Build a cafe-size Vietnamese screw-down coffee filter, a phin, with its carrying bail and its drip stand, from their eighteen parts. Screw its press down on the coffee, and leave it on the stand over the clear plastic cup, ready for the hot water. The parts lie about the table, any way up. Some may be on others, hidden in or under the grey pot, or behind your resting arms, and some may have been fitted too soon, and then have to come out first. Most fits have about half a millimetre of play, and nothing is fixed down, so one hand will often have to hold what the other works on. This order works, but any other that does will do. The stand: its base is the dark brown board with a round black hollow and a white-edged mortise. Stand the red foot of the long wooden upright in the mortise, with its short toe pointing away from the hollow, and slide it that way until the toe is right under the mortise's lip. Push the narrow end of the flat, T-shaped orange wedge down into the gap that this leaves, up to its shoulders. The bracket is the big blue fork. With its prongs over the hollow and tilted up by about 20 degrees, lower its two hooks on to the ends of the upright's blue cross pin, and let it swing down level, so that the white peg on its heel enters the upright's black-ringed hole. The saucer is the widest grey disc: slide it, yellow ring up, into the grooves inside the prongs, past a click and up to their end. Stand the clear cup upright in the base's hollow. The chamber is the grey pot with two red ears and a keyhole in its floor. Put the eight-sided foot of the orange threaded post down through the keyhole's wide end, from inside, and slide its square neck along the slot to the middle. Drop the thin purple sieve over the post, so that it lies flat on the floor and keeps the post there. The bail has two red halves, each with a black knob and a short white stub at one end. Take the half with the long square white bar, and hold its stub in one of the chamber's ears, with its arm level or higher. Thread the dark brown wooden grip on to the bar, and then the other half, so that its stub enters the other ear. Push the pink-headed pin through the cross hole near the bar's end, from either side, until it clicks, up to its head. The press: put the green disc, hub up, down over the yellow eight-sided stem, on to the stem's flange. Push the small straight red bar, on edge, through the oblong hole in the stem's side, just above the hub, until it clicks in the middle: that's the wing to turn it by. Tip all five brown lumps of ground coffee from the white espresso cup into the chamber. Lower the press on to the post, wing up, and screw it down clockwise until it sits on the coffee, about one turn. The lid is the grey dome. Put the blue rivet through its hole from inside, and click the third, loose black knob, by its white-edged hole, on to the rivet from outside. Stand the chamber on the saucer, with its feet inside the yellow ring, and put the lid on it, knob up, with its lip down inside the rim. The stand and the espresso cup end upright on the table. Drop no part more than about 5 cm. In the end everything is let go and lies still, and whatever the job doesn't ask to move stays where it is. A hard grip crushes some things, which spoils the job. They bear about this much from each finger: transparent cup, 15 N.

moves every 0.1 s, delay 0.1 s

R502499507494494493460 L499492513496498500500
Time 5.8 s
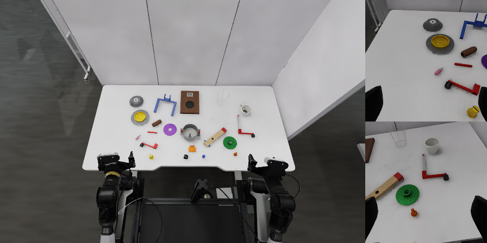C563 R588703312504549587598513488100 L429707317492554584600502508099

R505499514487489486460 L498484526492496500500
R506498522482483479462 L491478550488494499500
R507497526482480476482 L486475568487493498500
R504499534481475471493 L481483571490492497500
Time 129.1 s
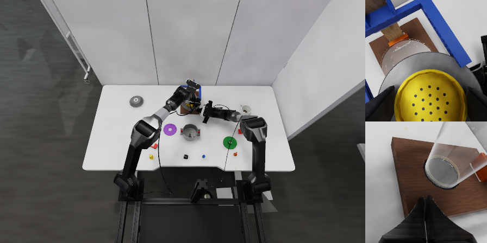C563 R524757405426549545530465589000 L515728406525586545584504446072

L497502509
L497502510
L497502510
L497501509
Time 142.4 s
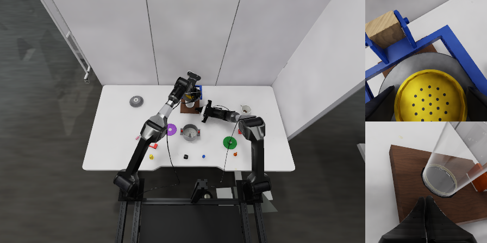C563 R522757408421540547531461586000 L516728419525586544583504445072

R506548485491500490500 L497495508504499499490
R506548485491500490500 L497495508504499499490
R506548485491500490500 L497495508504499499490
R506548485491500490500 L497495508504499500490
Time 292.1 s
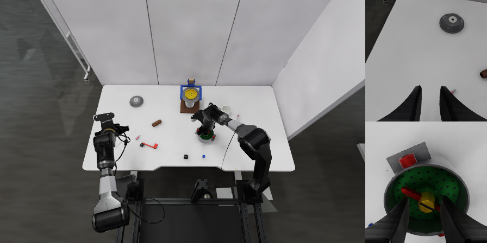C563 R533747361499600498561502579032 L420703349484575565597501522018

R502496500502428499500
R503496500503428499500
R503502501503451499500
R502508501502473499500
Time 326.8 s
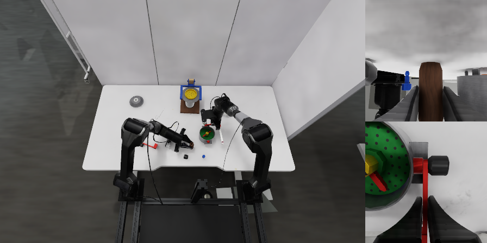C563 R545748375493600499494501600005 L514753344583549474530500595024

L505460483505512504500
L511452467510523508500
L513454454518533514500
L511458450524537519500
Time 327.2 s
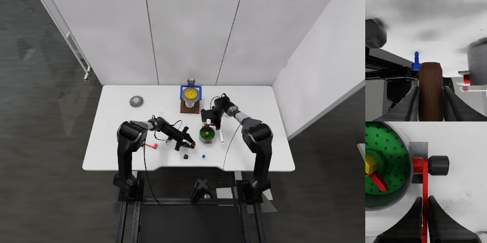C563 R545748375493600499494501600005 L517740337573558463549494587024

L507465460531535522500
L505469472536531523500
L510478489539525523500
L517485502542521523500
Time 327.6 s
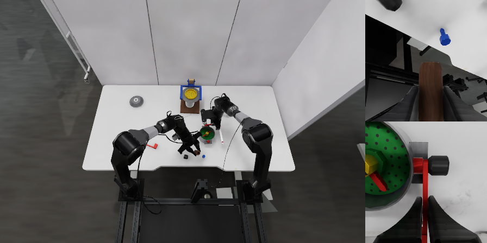C563 R545748375493600499494501600005 L520730325540585467581483556024

L532499513543516521500
L544510518544513520500
L555525516543511517500
L562533513542510514500
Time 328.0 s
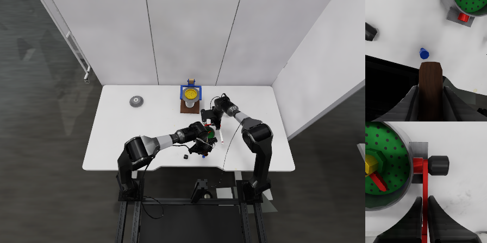C563 R545748375493600499494501600005 L533732327516599507594483530024

L563531506538509508500
L563526501535509503500
L551516502528508500500
L541509505522507498500
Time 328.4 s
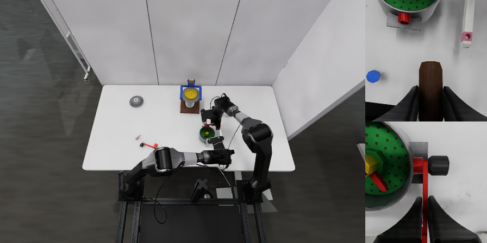C563 R545748375493600499494501600005 L553744327511590543598483512024

L523501513513504497500
L510497519506502498500
L505495515502501498500
L505495510501501497500
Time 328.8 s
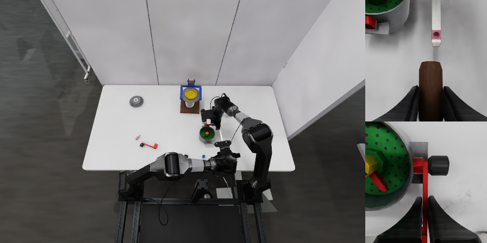C563 R545748375493600499494501600005 L557746331512585551598481509024

L505496505501502498500
L505497501501502498500
L505497501501502498500
L505497501501503498500
L504497500
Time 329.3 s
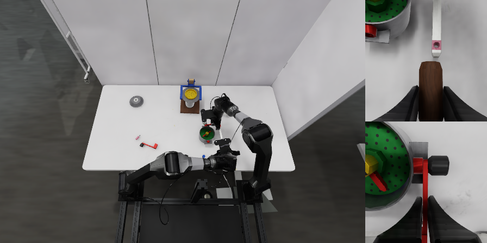C563 R545748375493600499494501600005 L557745332512585552598481509024

L503498500
hold
hold
hold
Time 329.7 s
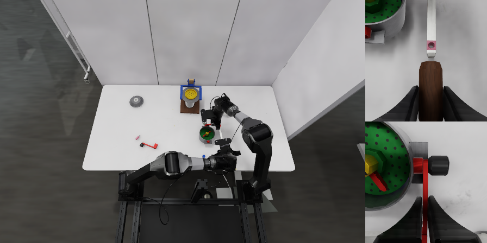C563 R545748375493600499494501600005 L558745332514584552598480507024

hold
hold
hold
hold
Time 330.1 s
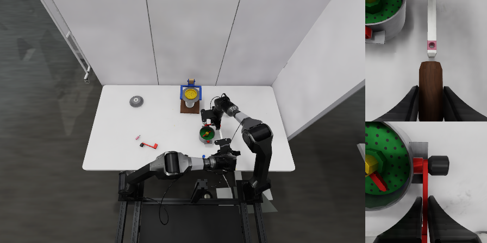C563 R545748375493600499494501600005 L558745332514584552598480507024

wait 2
L501501501
L501501503
L501501503
L501501503
L501501502
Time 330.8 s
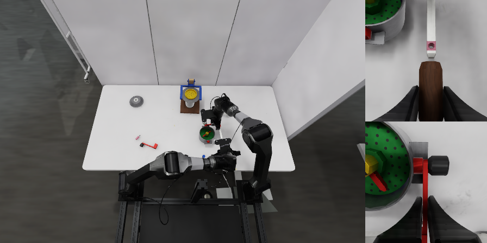C563 R545748375493600499494501600005 L558745332514584552598480506024

L501501502
hold
hold
hold
hold
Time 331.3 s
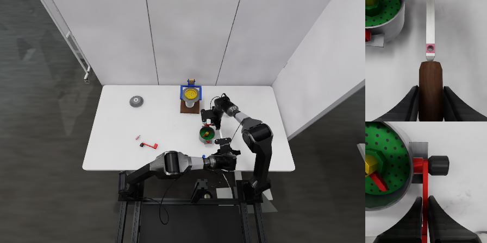C563 R545748375493600499494501600005 L558745333514584552598479507024

hold
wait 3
L500500500499500500500
L500501500
hold
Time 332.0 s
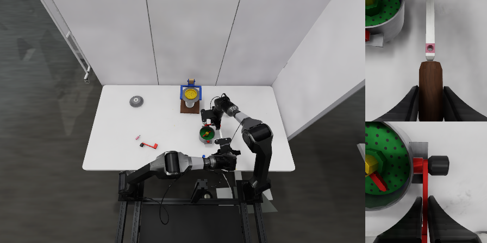C563 R545748375493600499494501600005 L558745333514584552598480506024

hold
hold
hold
hold
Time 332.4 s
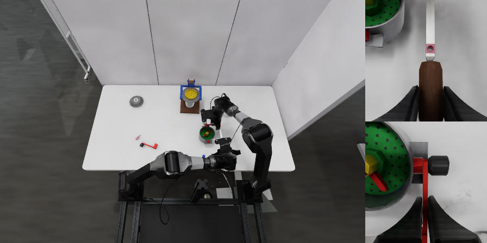C563 R545748375493600499494501600005 L558745333514585551598480507024

hold
hold
L499500500499500499500
L500500500
L499501499
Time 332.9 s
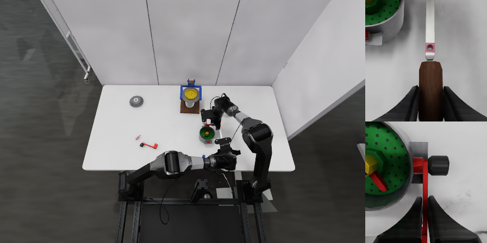C563 R545748375493600499494501600005 L559746333515585551598479507024

L499500499
hold
hold
hold
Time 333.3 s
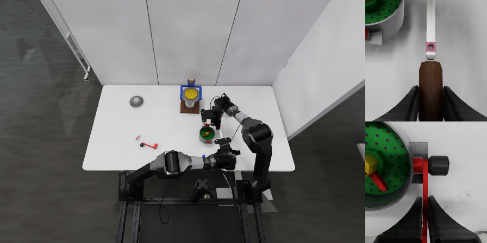C563 R545748375493600499494501600005 L558746333514585550598479507024

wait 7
L501499498501501500500
L500499500
L500500502
L500499506
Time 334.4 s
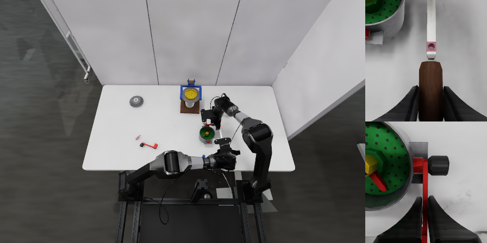C563 R545748375493600499494501600005 L558746333515585550598479507024

L500499509
L499500510
L499499512
L499499512
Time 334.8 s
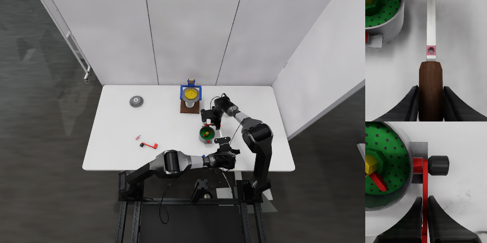C563 R545748375493600499494500600005 L558746334515585550597479506024

L499500513
L499499514
L499499515
L499499515
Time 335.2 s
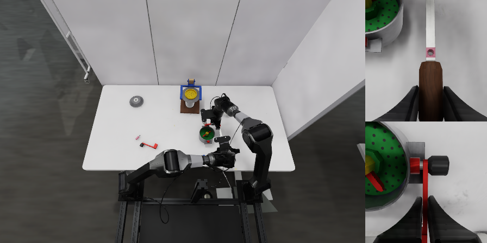C563 R545748376493600501493499600005 L558746335515585550598479506024

R500500498 L499499516
R501500498 L499498518
R500500497 L498498521
R500500497 L498498523
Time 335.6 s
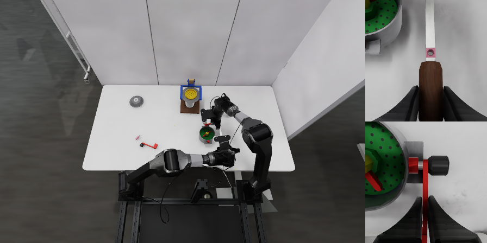C563 R545748376493600501492498600005 L558746336516586549598479505024

R500500497 L500500500500500500500
R500500497
R500500497 L500500502
L499500505
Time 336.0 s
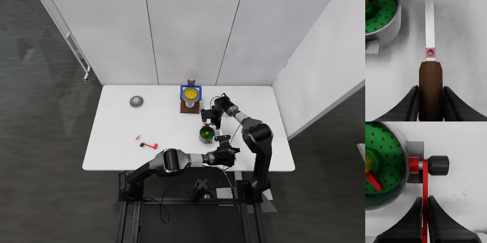C563 R545748376493600500492499600005 L559746335517586548598478505024

L498501506
L498501506
L498501506
L498504489497502500500
L498506473493504498500
L492509466486508494500
